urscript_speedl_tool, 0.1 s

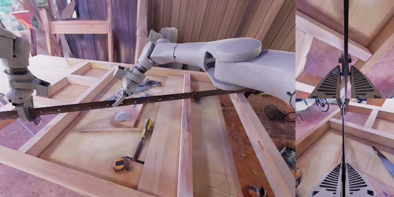R -185 435 495, -62 77 -16, -23 2 97, 8. L -577 422 395, -35 93 -10, 25 -1 -97, 30. Base. Camera 601, 0 63 78, 100 0 0

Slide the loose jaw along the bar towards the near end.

speedl(in_tool([-0.010, 0.002, 0.010, 0.00, 0.00, 0.00]), a=5) # right
rq_move(255) # right
speedl(in_tool([-0.108, -0.013, 0.045, 0.03, 0.04, -0.04]), a=5) # left
rq_move(200) # left
set_base([0.000, 0.000, 0.01])
